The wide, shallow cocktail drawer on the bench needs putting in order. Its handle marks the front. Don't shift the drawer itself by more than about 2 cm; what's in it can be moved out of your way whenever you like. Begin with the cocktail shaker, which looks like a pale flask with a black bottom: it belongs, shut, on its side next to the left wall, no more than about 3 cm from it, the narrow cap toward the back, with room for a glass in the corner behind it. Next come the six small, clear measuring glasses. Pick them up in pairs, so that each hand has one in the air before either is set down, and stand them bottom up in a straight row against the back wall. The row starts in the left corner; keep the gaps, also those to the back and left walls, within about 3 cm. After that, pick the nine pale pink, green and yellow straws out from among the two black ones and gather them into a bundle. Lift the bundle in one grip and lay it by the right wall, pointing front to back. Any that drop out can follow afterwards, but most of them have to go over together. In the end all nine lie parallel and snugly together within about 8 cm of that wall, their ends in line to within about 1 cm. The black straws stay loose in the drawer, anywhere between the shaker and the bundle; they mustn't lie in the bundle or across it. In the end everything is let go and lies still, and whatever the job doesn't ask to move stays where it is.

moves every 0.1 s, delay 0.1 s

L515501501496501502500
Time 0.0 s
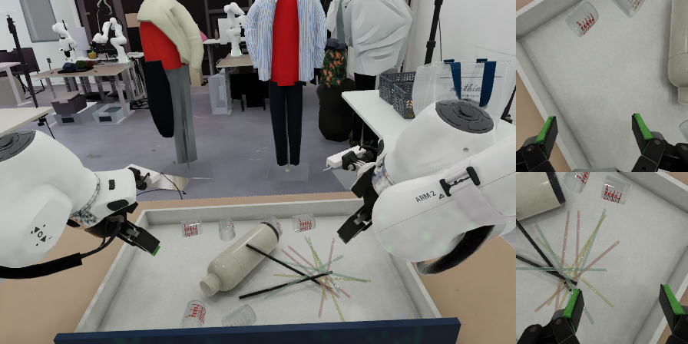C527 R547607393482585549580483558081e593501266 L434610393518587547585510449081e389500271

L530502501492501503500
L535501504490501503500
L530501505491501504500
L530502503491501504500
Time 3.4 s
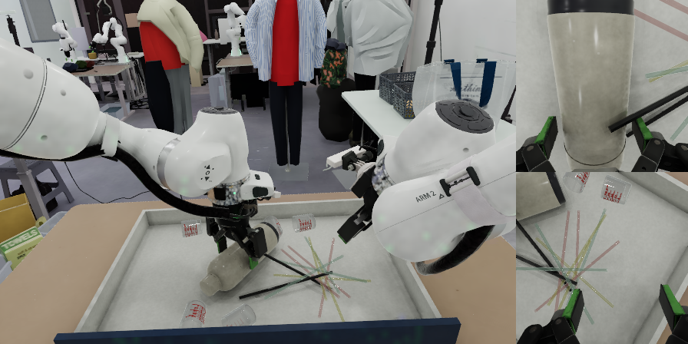C527 R547607393482585549580483558081e593501266 L483629395500600500579500439079e412514311

L500499500500500500460
L500499500500500500460
L500499500500500500460
L500499500500500500460
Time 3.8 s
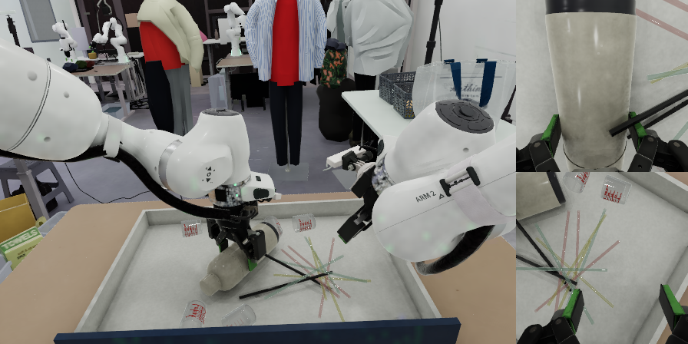C527 R547607393482585549580483558081e593501266 L483629395500600500579500439073e412514311

L497497500
L493494500
L487495499
L483498498
L481501498
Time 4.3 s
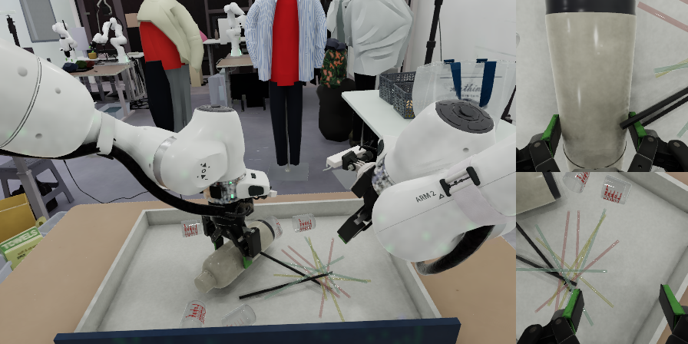C527 R547607393482585549580483558081e593501266 L478627395499600500579501439073e411513309

L483501499
L483500498
L483500499
L483499499
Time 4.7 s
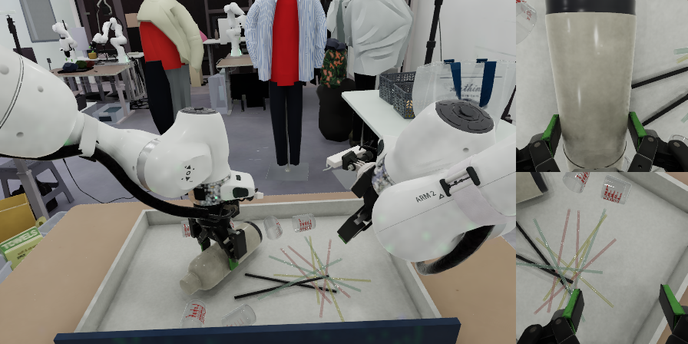C527 R547607393482585549580483558081e593501266 L471627395499600500579501439073e408511307

L484499499
L491485498
L496473499
L500458499
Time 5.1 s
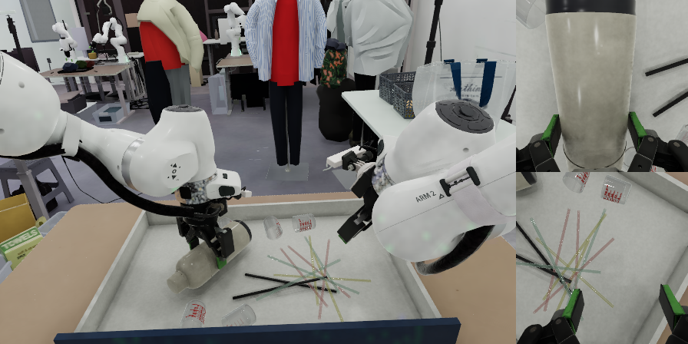C527 R547607393482585549580483558081e593501266 L467622395500600500579501439073e406508304

L500455499
L501473499
L500492499
L501506500
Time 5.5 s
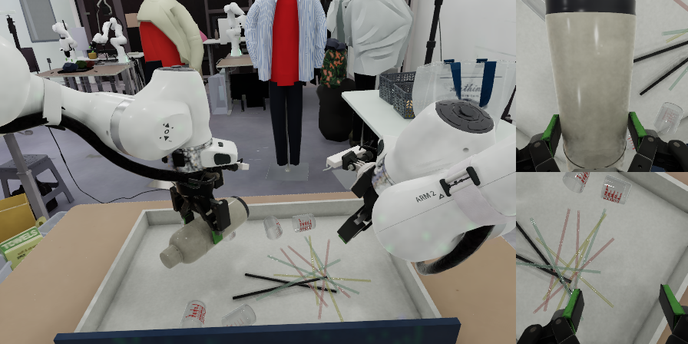C527 R547607393482585549580483558081e593501266 L466610394499600500579501439073e404506299

L502503501
hold
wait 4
L495498498500508499490
L491497497499517499490
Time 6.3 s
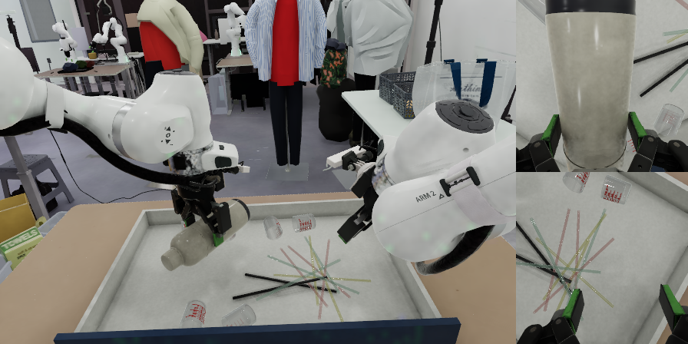C527 R547607393482585549580483558081e593501266 L467610395500600500576500435073e404506299

L488497495499520499490
L489499496499519499490
L490500495499519499490
L489499496499519499490
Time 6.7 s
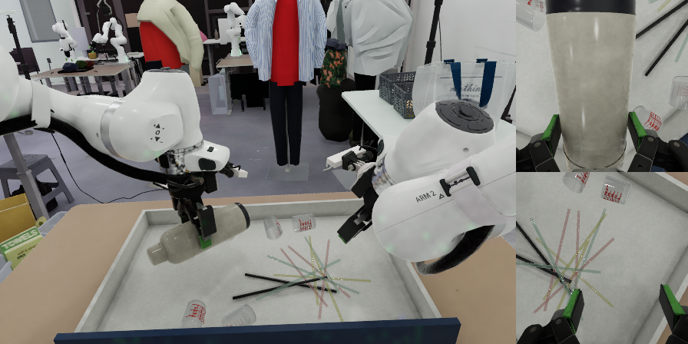C527 R547607393482585549580483558081e593501266 L462609393501600498554498416073e402505297

L489499496498519499490
L490499496498520499490
L489500496498520499490
L489500496499519499490
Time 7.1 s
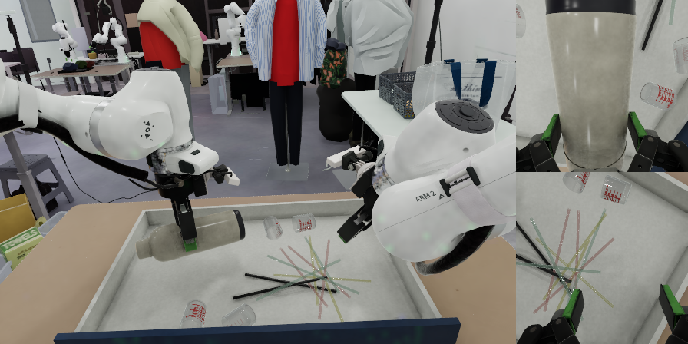C527 R547607393482585549580483558081e593501266 L458609392501600495527495404073e400504295

L489501496499519500490
L489501496499519500490
L488502496499519500490
L487501497499519500490
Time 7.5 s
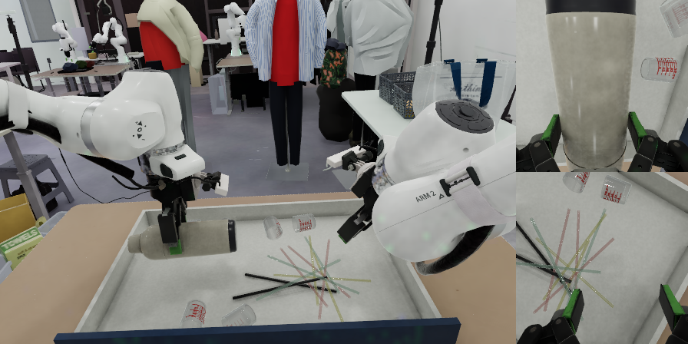C527 R547607393482585549580483558081e593501266 L453609390500600493498493400073e399504294

L487501496499520500490
L489502496499520500490
L488502496499519501490
L487502497499519501490
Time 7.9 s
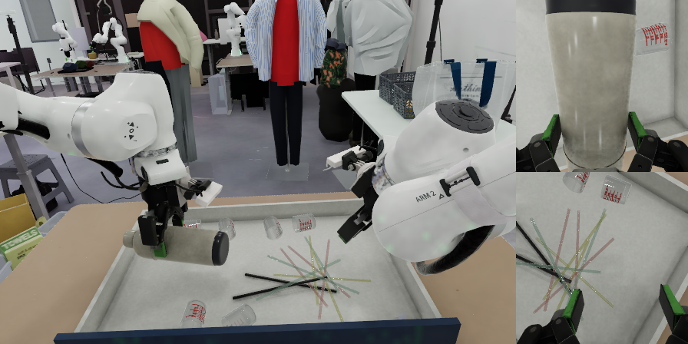C527 R547607393482585549580483558081e593501266 L449610388498600492469492405073e398503292

L488502497499519501490
L488502497499519501490
L488503496499520501490
L487502497499520501490
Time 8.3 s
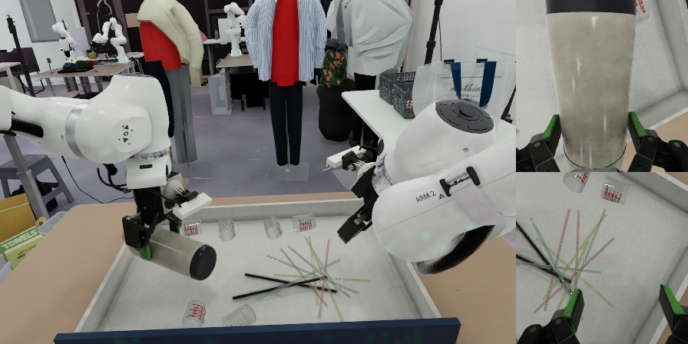C527 R547607393482585549580483558081e593501266 L445611387494599491443490418073e398503291

L487503497499519501490
L487503497499519502490
L488503496499520502490
L488503496500520501490
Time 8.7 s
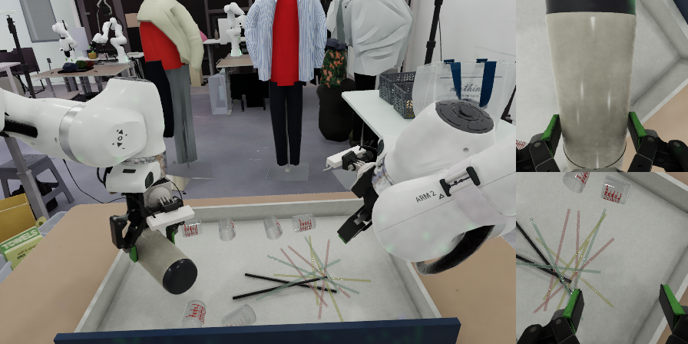C527 R547607393482585549580483558081e593501266 L440612385490599492422487439073e397503290

L488503497500519501490
L487505497500519501490
L488506498500519502490
L488506498500520502490
